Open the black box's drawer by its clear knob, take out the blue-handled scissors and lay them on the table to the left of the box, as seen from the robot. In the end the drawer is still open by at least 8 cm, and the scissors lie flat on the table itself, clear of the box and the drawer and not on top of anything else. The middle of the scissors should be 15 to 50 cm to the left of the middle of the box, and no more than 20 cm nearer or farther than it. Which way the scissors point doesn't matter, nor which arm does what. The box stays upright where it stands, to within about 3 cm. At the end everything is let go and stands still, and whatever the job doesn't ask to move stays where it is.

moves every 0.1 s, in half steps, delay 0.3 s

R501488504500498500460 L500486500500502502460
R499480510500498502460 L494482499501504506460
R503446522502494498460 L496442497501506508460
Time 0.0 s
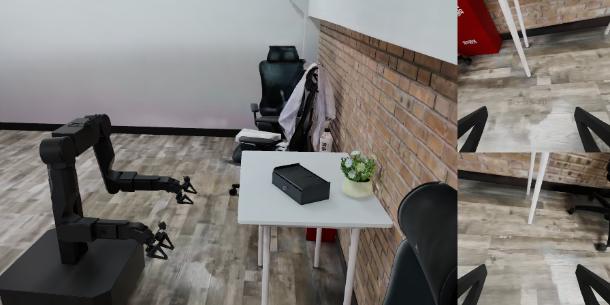C520 R435763633582553480486485402099e317741644 L452762769586552498488516402099e335740790

R508414533503490496477 L496412503504508512466
R511386537503488494493 L507376505503510508482
R516372542503488492500 L511364505501512506494
R518364546501486490500 L509366509503510506500
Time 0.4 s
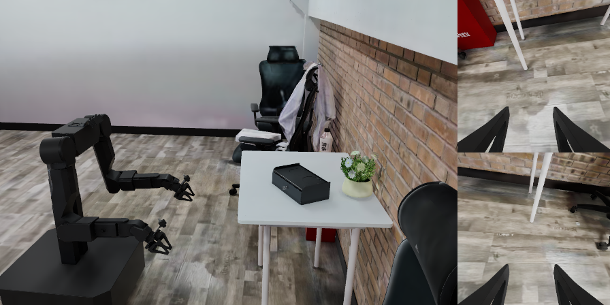C520 R434759635581556482489486402046e318741643 L449759768580560495483515403043e337740792

R516370548503486492500 L505374509503510508500
R514372549503486492500 L503376506503510510500
R512374549503486492500 L503376510503510510500
R513374551503486492500 L505376505503510508500
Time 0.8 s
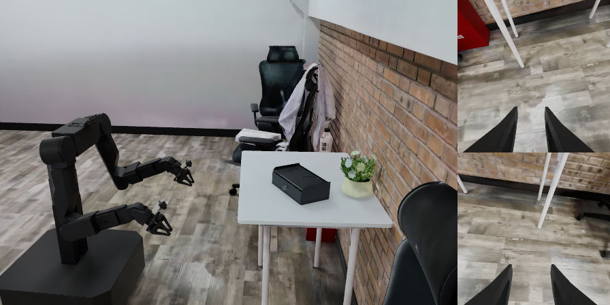C520 R435738642582556490496489401042e323740643 L449737768572569489473513405030e347735797

R511374551503486492500 L503380510503508510500e588368636
R511376555503484494500 L501384504502512512500e590300692
R509378555503484494500 L496392533528512512500
R511378555503486492500 L498388516518512512500
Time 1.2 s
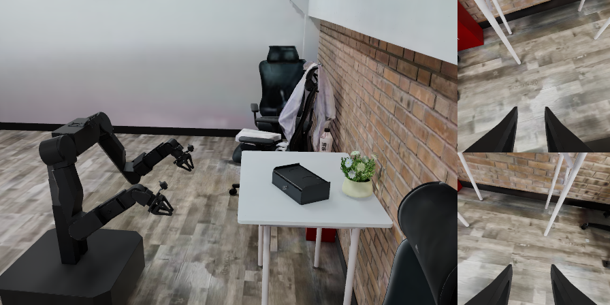C520 R437717649583555498503491400042e334737642 L449714766563575481464506407030e362724804

R510378557505486491500 L494398489506516515500
R508380558505484493500e588436466 L496402503510512515500
R507380552503486494500e586382372 L502400516510508513500
R503384542495486495500 L507398519508506515500
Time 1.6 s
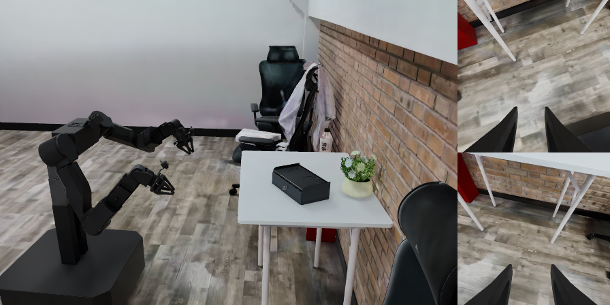C520 R439695658584554506512494401042e350730640 L449691768552582479455506411030e376685832

R502390528487488496500 L504404518506506517500e499342506
R502392544496486497500e568342421 L509406519508504515500
R503396550494484497500e560350450 L511408521508502513500
R504420528496492497500 L510446515506500511500
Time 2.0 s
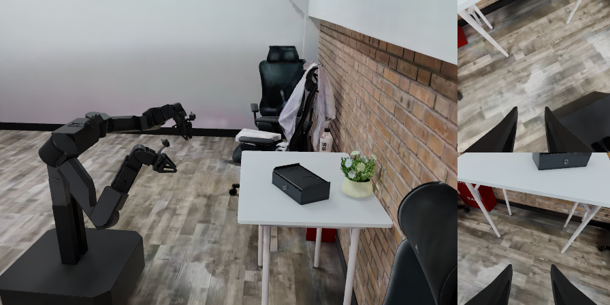C520 R441672667584551517520500402042e366708623 L446670767540588475444502417030e381654837

R504448516498496498500 L512476517507496505500e491446491
R504482514501496506500e510450487 L503498504503500506500
R506486513e508444483 L502508502503500506500
R504476501 L502502498
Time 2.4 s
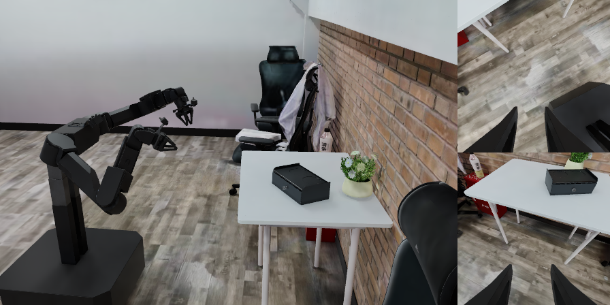C520 R441651675585547525529499404042e377683614 L447652769534591477442501419030e379632836

R504486499498500500500 L504500497e495464491
Re495462480 L502500498e491456491
R503498504e495452476 L503498508506498501500
R501490494492502501500 L502504502
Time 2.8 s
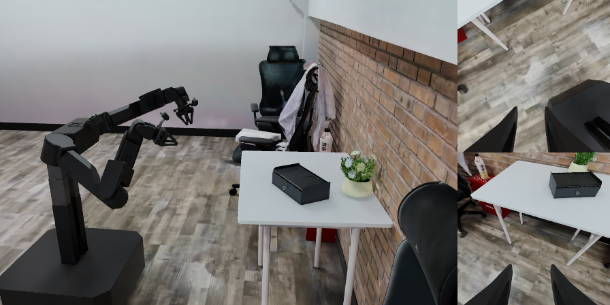C520 R441647678584548527531500405042e379675612 L447653769531592476441499419030e378629835

R500486502 L502512502
R501494506499498504500e496460486 L502512500e495470491
R503498504e493454481 L502508498e491462489
R503498490 L503494506506498499500
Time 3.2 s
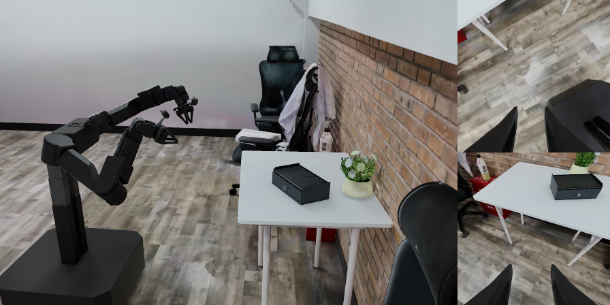C520 R442644678583548528532500405042e379669610 L447651770532592477441500419030e376624835

R503506490 L502492500
R502512498
R502512498
R502510498
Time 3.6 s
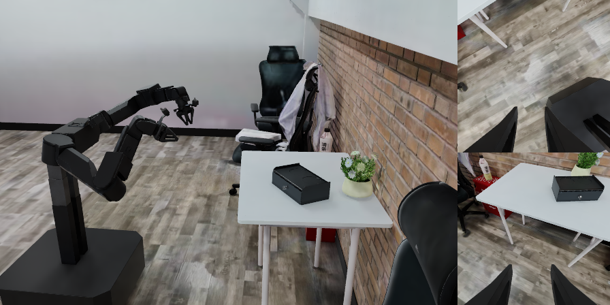C520 R442643680583548529533500406042e379664608 L447652770530593478442500419030e375620834

R501506496 L498504500
R501504496
R499502496
hold
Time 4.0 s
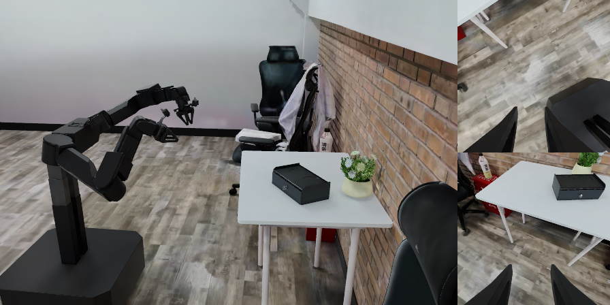C520 R442644680582549529533499406042e379663608 L447653770530593478442500419030e375620833

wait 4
B505500498
B510500497
B515500495
B519500495
B520500494
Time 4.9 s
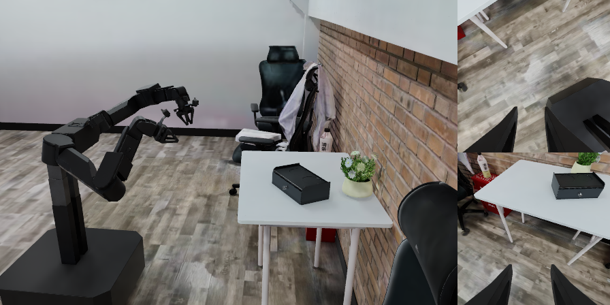C520 R442644679582549528533500405042e379663608 L448652770530593478442500419030e376619833

B521500493
B520500493
B520499494
B520499494
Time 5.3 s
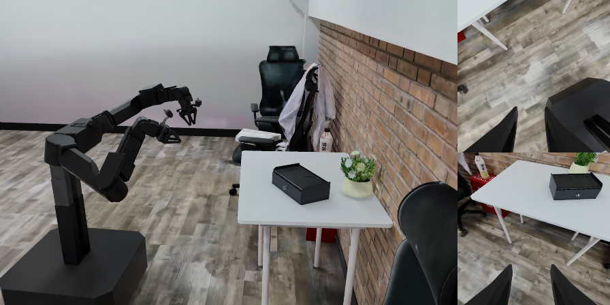C520 R446644677583549527532500405042e381663606 L452652768530593478441500419030e380619832

B520499494
B520499494
B520499494
B520499494
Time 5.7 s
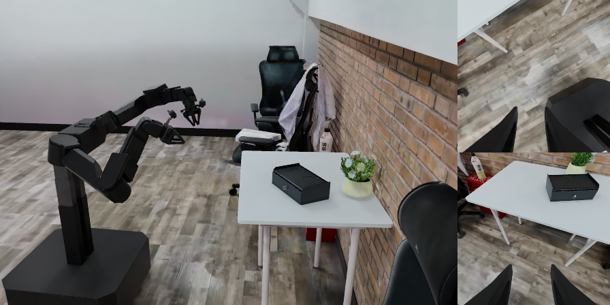C520 R450644674583549526530500405042e385663605 L457652765530593477440500420030e387619830

B520499494
B520499493
B520499494
B521499494
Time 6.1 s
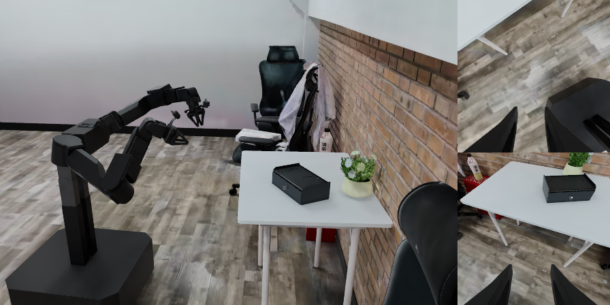C520 R454644672583549525529500404042e388663603 L463652762530593477439500421030e393619828

B521498493
B521498494
B520498494
B520499493
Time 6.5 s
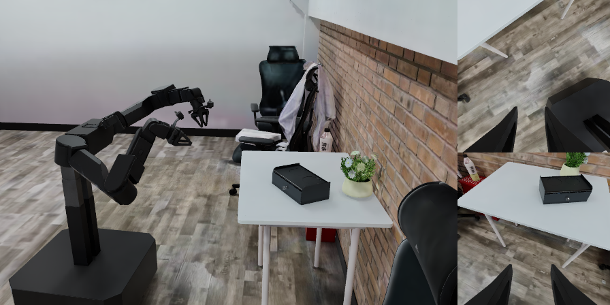C520 R458644669583549524528500404042e391663601 L468652759529593476438500422030e399619826

B520499494
B520499494
B520499494
B520499494
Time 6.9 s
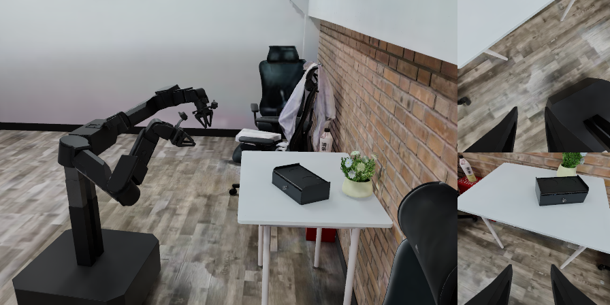C520 R463644666584549523527500404042e395663599 L474652756529593476437500422030e405619824

B520499493
B520499494
B521498494
B521498494
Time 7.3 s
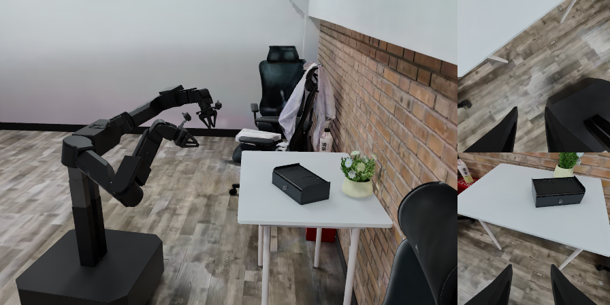C520 R467644663584549522526500403042e398663597 L479652753529593476436500423030e411619822

B521498494
B520499494
B520499493
B520499493
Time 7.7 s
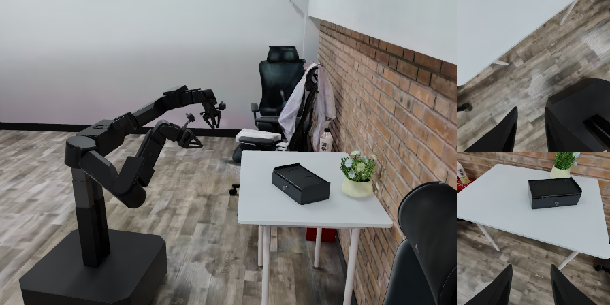C520 R471644660584549521524500403042e401663594 L484652750528593475435500424030e417619819

B520499494
B520499494
B520499494
B520499494
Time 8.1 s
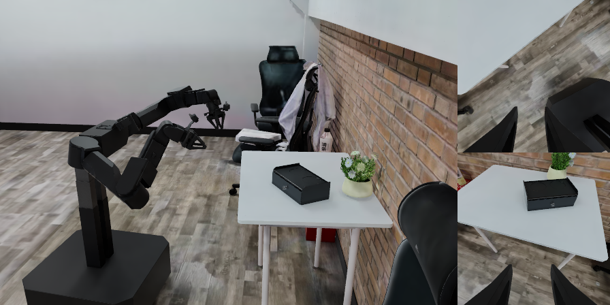C520 R475644657585549520523500403042e405663592 L489652747528593475434500425030e424619817

B520499493
B521498494
B521498494
B521498494
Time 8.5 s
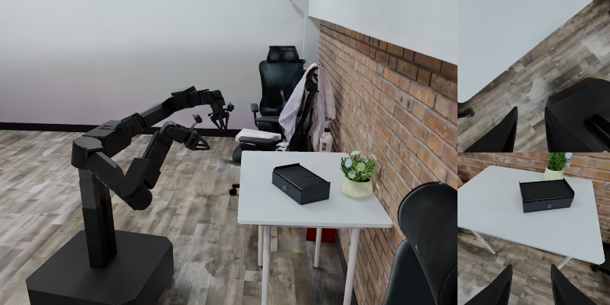C520 R479644654585549519522500402042e408663590 L494652744528593475433500426030e430619815

B521499494
B520499493
B520499493
B520499494
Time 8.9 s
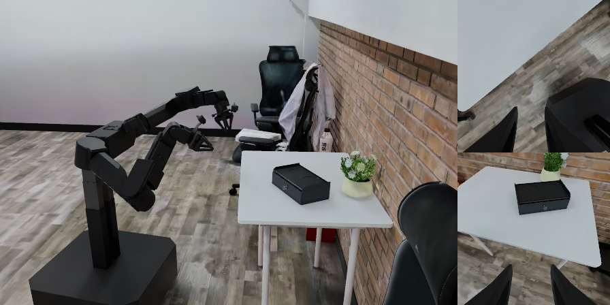C520 R483644651585549518521500402042e411663588 L500652740527593474432500427030e436619812

B520499494
B520499494
B520499494
B520499494
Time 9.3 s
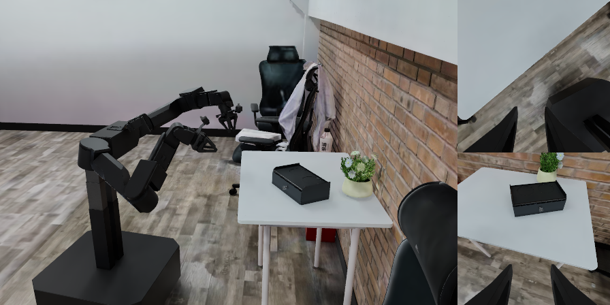C520 R487644647585549517519500402042e414663585 L505652737527593474431500427030e442619809

B520499493
B521499493
B521499494
B521498494
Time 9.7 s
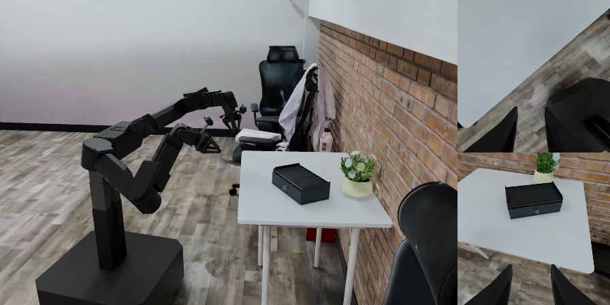C520 R491644644585549516518500402042e418663583 L510652733527593474430500428030e448619807

B520498494
B520498494
B520499494
B520499494
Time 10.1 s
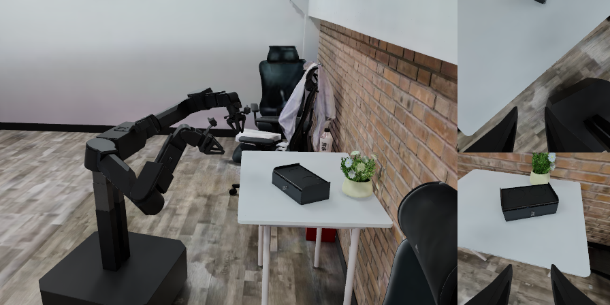C520 R495644641586549515517500401042e421663581 L515652730526593473429500429030e454619804

B520499493
B520499493
B520499493
B521499494
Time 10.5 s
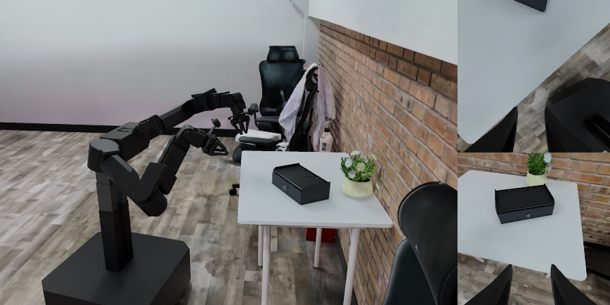C520 R499644638586549514516500401042e424663578 L520652726526593473429500430030e459619801

B521499494
B521499494
B520499494
B520499494
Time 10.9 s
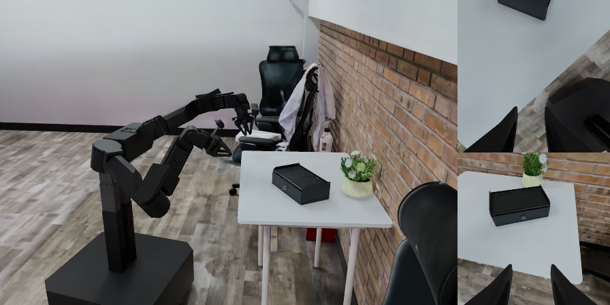C520 R502644634586549512515500401042e427663576 L525652722526593473428500431030e465619798

B520499494
B520499494
B520499493
B520499493
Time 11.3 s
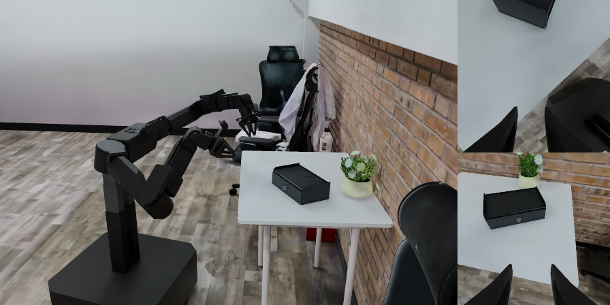C520 R506644631586549511513500401042e430663573 L529652719525593472427500432030e471619795

B520499494
B521499494
B521499494
B521499494
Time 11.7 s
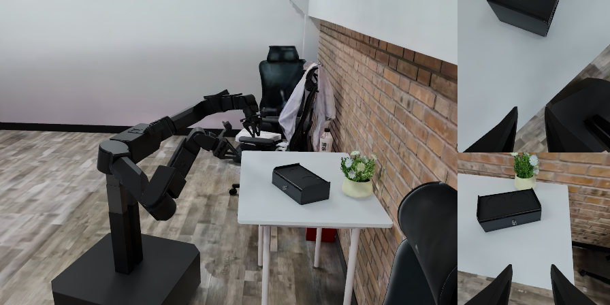C520 R510644627586549510512500401042e433663571 L534652715525593472426500433030e477619792

B521498494
B520498494
B520499494
B520499493
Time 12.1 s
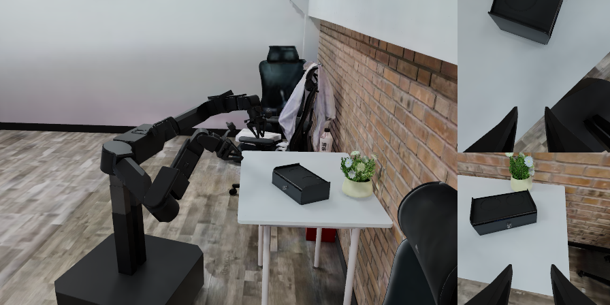C520 R514644624586549509511500401042e436663568 L539652711525593472425500434030e483619789

B520499493
B520499493
B520499494
B521499494
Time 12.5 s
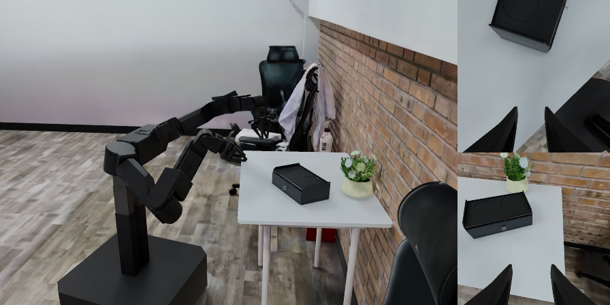C520 R517644620587549508510500400042e439663566 L544652707524593471424500435030e488619786

B521499494
B521499494
B521499494
B520499494
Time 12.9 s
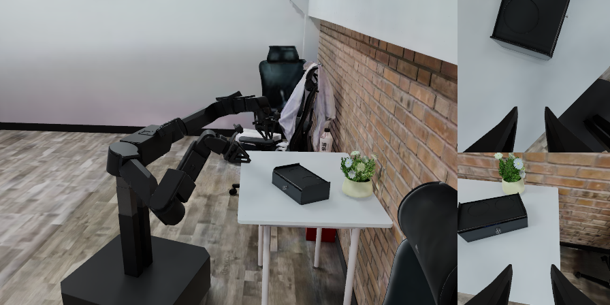C520 R521644616587549507508500400042e441663563 L548652703524593471423500436030e494619782

B520499494
B520499494
B515499495
B510499497
